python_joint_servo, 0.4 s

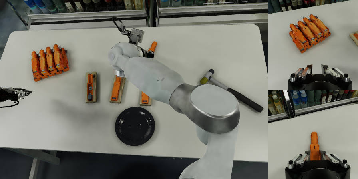R joints 11 73 -65 59 125 -10 60, 730 -124 18, 58 -20 -79, -32 -95 0, 25. L joints -25 -12 77 -106 -98 36 -16, 516 350 92, 51 -14 -85, -26 -97 0, 26. Camera 154 -205 872, 42 15 -90, 6 -99 -13
right.servo_j([0.185, 1.270, -1.137, 1.035, 2.173, -0.167, 1.048])
right.gripper.move(0.025)
left.servo_j([-0.437, -0.209, 1.347, -1.857, -1.712, 0.629, -0.282])
left.gripper.move(0.026)

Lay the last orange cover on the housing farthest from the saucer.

right.servo_j([0.235, 1.215, -1.126, 1.311, 2.190, -0.152, 1.170])
right.gripper.move(0.012)
